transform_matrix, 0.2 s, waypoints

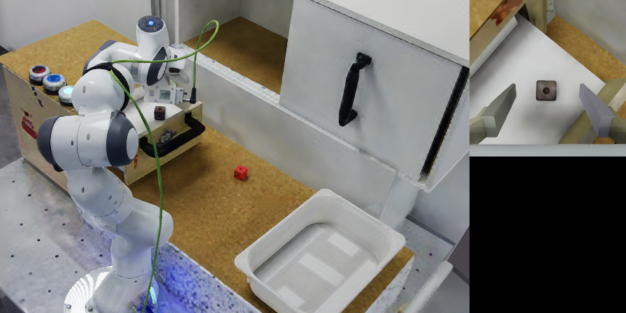R 391 296 230, 30 25 -92, 64 -77 0, 79. Camera -631 -868 1279, 59 48 -65, 67 -74 5
matrix: 0.709 0.636 0.304 0.391 0.583 -0.772 0.255 0.296 0.396 -0.004 -0.918 0.230; gripper: 0.079

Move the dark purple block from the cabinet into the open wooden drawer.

matrix: 0.710 0.636 0.304 0.391 0.583 -0.772 0.254 0.296 0.396 -0.003 -0.918 0.230; gripper: 0.080
